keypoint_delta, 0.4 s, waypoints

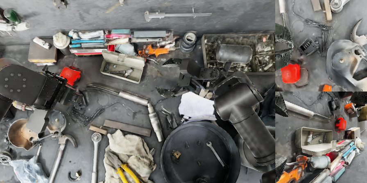R 75 908 263, -75 62 22, 28 0 96, 87. L -229 870 182, 8 99 14, -89 1 45, 12. Camera 990, 0 98 22, 100 0 0

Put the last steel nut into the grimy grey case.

R500500500499500496502500505 L603526603507502487486502498
